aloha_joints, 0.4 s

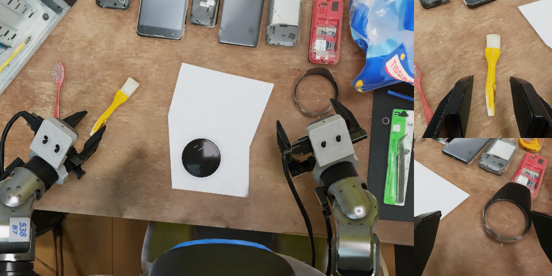R joints 17 -4 6 -47 -10 45 25, 222 -113 70, 78 31 -54, 38 -92 3, 81. L joints 22 49 15 -15 -28 14 -37, 213 217 46, 66 -50 -57, -60 -80 1, 34. Camera 168 3 878, 3 4 -100, 0 -100 -4
[0.378, 0.853, 0.253, -0.264, -0.487, 0.242, -0.637, 0.41, 0.300, -0.072, 0.104, -0.815, -0.168, 0.790, 0.432, 0.99]

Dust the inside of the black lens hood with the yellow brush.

[0.378, 0.853, 0.253, -0.264, -0.487, 0.242, -0.637, 0.42, 0.323, -0.053, 0.082, -0.786, -0.113, 0.742, 0.356, 1.00]
